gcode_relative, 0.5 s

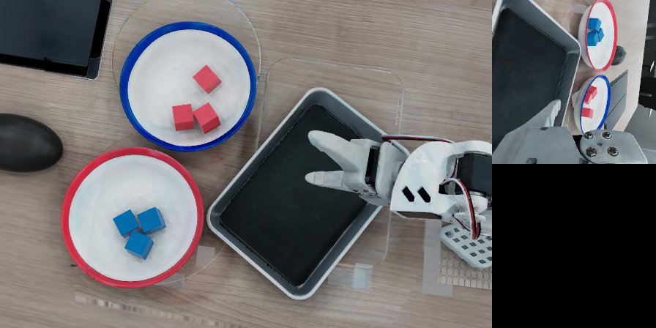R 174 4 76, 79 4 -61, 61 -6 79, 114. Camera 211 122 666, 4 -19 -98, -98 -19 0

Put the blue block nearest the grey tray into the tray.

G91 G1 X41.5 Y18.7 Z-4.2 A8.5 B4.5 C-4.5 S82.5
